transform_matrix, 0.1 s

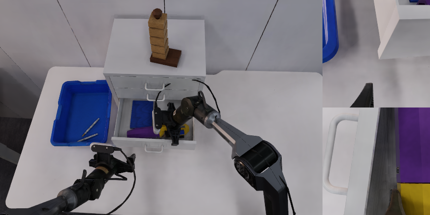R 355 35 137, -4 44 -90, 99 10 1, 44. L 254 198 136, 65 -22 -72, -14 -98 17, 98. Camera 1 7 1014, 46 4 -89, 2 -100 -4
right matrix: -0.094 0.995 -0.036 0.355 0.893 0.100 0.439 0.035 0.440 0.009 -0.898 0.137; gripper: 0.044
left matrix: 0.744 -0.140 0.654 0.254 0.008 -0.976 -0.218 0.198 0.668 0.168 -0.725 0.136; gripper: 0.098

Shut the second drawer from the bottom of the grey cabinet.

right matrix: -0.095 0.995 -0.036 0.355 0.892 0.101 0.440 0.035 0.441 0.010 -0.897 0.138; gripper: 0.058
left gripper: 0.059
